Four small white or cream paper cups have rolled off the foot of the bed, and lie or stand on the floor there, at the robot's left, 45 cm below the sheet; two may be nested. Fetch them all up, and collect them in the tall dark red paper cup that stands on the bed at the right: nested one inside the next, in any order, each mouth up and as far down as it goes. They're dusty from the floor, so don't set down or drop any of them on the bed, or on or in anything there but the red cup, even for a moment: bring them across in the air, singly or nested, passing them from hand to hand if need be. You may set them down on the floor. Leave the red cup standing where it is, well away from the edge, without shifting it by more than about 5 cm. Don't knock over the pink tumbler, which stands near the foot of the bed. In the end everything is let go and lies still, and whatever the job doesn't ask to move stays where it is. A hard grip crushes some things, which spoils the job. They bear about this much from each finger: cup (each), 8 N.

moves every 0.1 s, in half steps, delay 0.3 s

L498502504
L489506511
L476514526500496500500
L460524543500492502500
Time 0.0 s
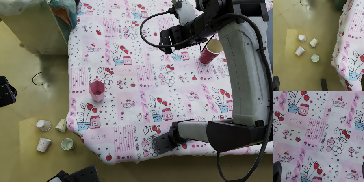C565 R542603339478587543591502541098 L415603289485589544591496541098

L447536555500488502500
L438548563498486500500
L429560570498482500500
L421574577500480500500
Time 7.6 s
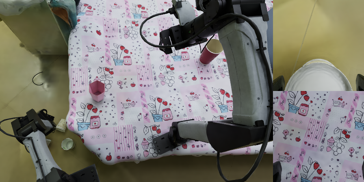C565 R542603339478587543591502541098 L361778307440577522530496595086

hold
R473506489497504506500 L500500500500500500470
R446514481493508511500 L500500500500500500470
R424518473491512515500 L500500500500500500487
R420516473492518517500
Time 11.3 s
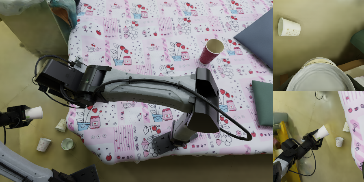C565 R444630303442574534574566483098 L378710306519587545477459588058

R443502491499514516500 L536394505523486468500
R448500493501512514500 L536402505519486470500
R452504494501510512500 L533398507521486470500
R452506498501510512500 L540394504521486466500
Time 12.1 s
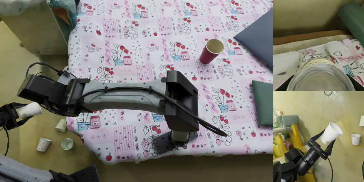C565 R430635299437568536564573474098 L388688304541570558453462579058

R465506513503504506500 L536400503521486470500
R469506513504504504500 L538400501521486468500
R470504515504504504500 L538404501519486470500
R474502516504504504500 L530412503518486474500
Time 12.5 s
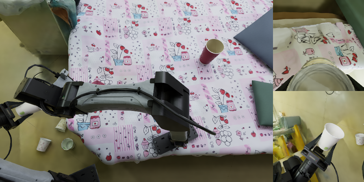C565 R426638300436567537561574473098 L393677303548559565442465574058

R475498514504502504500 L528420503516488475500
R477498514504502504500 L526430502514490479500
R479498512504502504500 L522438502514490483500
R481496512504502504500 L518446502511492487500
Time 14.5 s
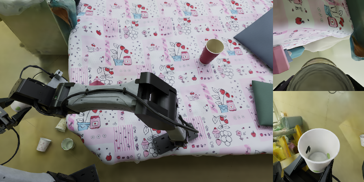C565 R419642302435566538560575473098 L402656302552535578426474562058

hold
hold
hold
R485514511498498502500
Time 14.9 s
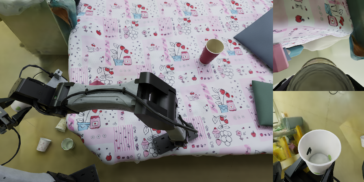C565 R419641302435565538560575473098 L403656302553535578425476562058

R474524520496496504500
R472532522494496501500
R477534512494494499500
R476524500494494501500
R476516496496494502500
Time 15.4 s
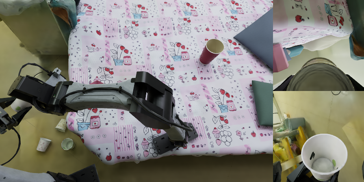C565 R416644307434564539558576473098 L403656302553535578425476562058

R480514496496494500500
R484512499496494500500
R490510497496496500500
R490510497496496500500
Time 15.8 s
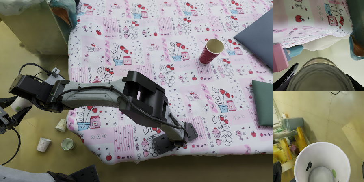C565 R413648308434564538558576473098 L403656302553535578425476562058

R488512497496496500500
R488514497496496500500
R492514495496496500500
R495508493496496500500
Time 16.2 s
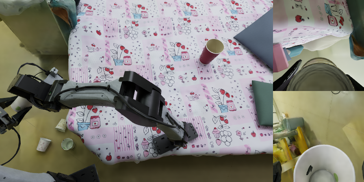C565 R411649309434564538558576473098 L403656302553535578425476562058

R497504494
R497502494
R499504494
R499504492
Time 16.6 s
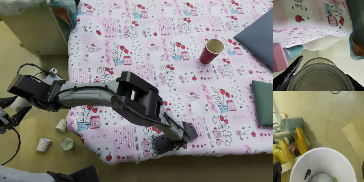C565 R410650309434565538559576473098 L403656302553535578425476562058

R499504494
R498502496
hold
hold
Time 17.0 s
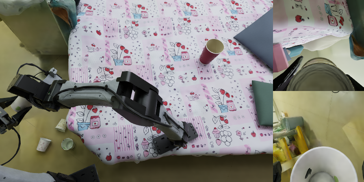C565 R410650309433565536559576472098 L403656302553535578425476562058

hold
hold
R502500500500500500472
R502502500500500500472
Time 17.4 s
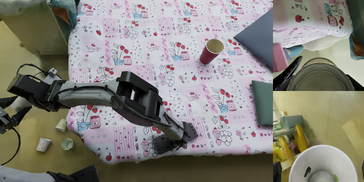C565 R410650308433565536559576472098 L403656302553535578425476562058

R502500500500500500487
hold
hold
hold
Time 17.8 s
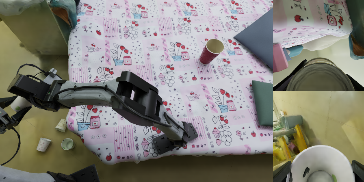C565 R410650308433565535559576472072 L403655302552534578425475561058

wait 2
L500502498500500500526
L500502498500500500526
R504502498 L500500500500500500512
R504502498
R515498509 L484488478500500500509
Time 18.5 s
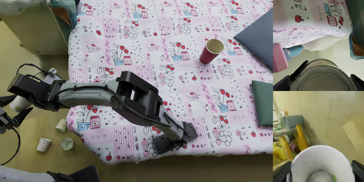C565 R409650308432565536558576472072 L403656302552535578425475561083

R526494522 L466478455500500500509
R524490520 L457482464505500509500
R533464529502502498500 L443520469505502516500
R541440536504504498500 L451554465495504510500
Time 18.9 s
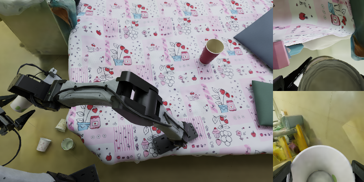C565 R411653310434566535560575472072 L404653298555534577423484562091

R539436532506504499500 L459556470493504505500
R543430536508506497500 L460568474493502505500
R549432535511508491500 L463576485493502505500
R553426539513512487500 L461592486494502503500
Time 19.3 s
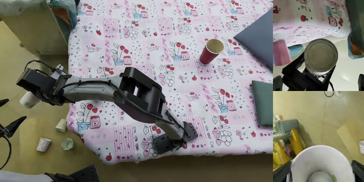C565 R416650316437568537561573470072 L397656293552537577424480562091

R535424535512510495500 L469572489
R532406541516512499500 L469574491496498504500
R544400544518512498500 L465578493497496506500
R556394551523514494500 L463592493498494502500
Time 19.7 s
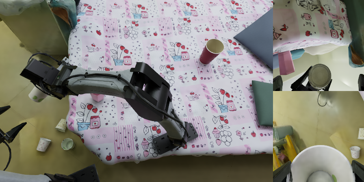C565 R424648320446574540568567469072 L394667290553539575424483563091

R538402544520512500500 L473574491496496498500
R542410544522510500500 L472576493496494500500
R554420545520510496500 L466580495498492504500
R572424551521512490500 L465594493498490502500
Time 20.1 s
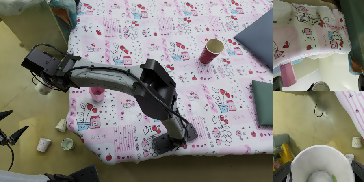C565 R432640327453575547571564470072 L390678289551541575424480562091

R558432541519510494500 L477574492494492495500
R561440540521510494500 L477574492494492495500
R569450538519510490500 L469580491496490500500
R584456544520510484500 L465596489496488500500
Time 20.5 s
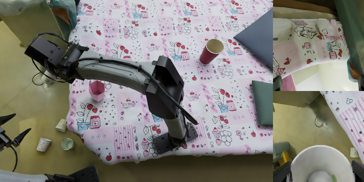C565 R439633333458573554572563471072 L387689288547543577423478560091

R569462534517508488500 L477578486495490493500
R571464533517508488500 L479576486493490493500
R580468529518508484500 L473582486494488499500
R591466536520510482500 L469596483492486499500
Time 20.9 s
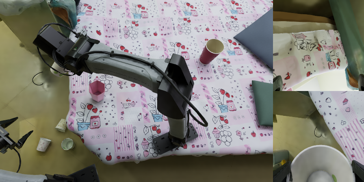C565 R448628340464571561574561473072 L384700287544545578421477557091

R574466529517508486500 L482578482492488495500
R574468525517508486500 L484578478489488493500
R582472524516508483500 L476584478486488497500
R594472529518508480500 L472598473484486497500
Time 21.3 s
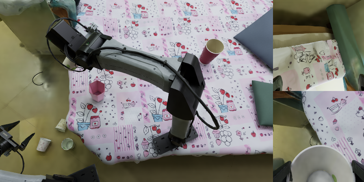C565 R459626345471569566577558474072 L380711285539547579419476554091

R574470525515508485500 L484580476486488495500
R574470521516506483500 L486580475481486492500
R581474519516506481500 L480584472476484496500
R594474523518508480500 L477598468472482495500
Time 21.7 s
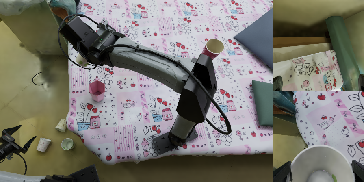C565 R470624349478567571581553474072 L377722282535552578417478551091

R573472517515506485500 L489580469477484492500
R573472515516506483500 L491578469475484490500
R581476513516506481500 L487578471472484493500
R597478517516508477500 L483586468468482495500
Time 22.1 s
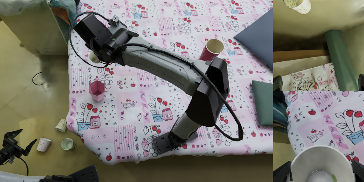C565 R482623353486565575584547475072 L374732279529560574414482548091

R575476513514508483500 L493572471474484494500
R573476511514506481500 L495572469472484493500
R579482511512506479500 L493576469470482495500
R597484513512508477500 L491584467468480497500
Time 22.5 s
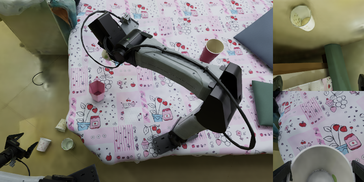C565 R493622355493562578587541475072 L372740276525569568412487545091

R574482509512508481500 L497570472474484494500
R574482507512506481500 L501568472472484493500
R580486507512506479500 L496570474470484497500
R598488507512510475500 L497578472468482499500
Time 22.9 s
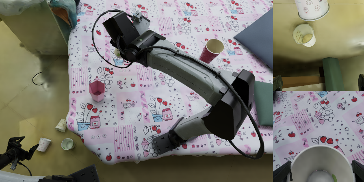C565 R505621358501559581590535474072 L370748273520577560409492540091

R572484503510508479500 L502566474474484498500
R572486503508506479500 L508566477472484495500
R580490505508508477500 L506568478470484497500
R596490505510510475500 L506574478468482499500
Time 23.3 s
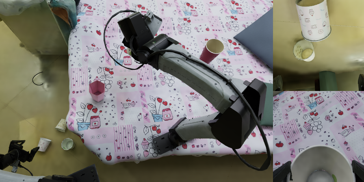C565 R517620360508555583592528472072 L368755268514584552406495534091

R570488500508506479500 L510562481474486500500
R570490498506506478500 L511546485482490498500
R578490501506506476500 L509534489488494497500
R592492502508508475500 L509528493492496497500
